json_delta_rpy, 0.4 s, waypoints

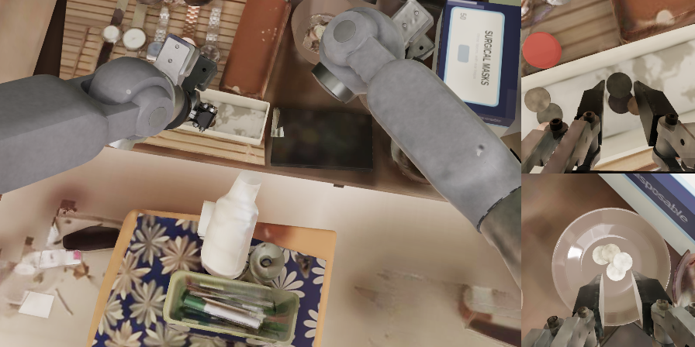R 700 -208 56, 32 -27 -91, -64 -76 1, 27. L 638 87 21, 38 -17 -91, -41 -91 0, 26. Camera 251 -54 950, 30 4 -95, 13 -99 0

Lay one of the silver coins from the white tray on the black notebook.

{"right": {"position": {"x": -3.2, "y": 6.1, "z": -6.8}, "rotation": {"roll": 0.3, "pitch": 0.0, "yaw": -11.2}}, "left": {"position": {"x": -3.6, "y": 0.8, "z": -6.6}, "rotation": {"roll": 0.2, "pitch": 0.1, "yaw": -0.1}, "grip": 0.06}}
